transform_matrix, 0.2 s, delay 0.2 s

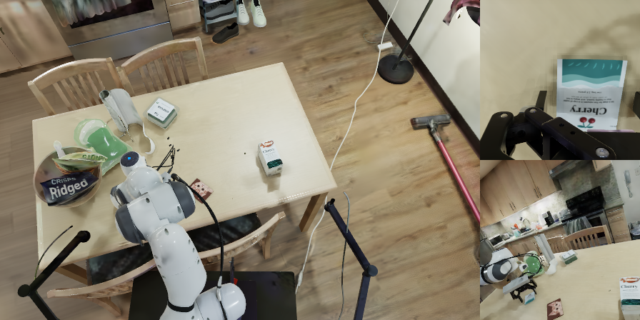R 538 289 9, 0 0 -100, -85 53 0, 88. Camera -100 -114 1575, 45 0 -89, -1 -100 -1
matrix: -0.528 -0.849 0.000 0.538 -0.849 0.528 0.002 0.289 -0.001 0.001 -1.000 0.009; gripper: 0.088

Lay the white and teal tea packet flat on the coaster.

matrix: -0.525 -0.851 0.000 0.537 -0.851 0.525 0.000 0.288 0.000 0.000 -1.000 0.009; gripper: 0.084
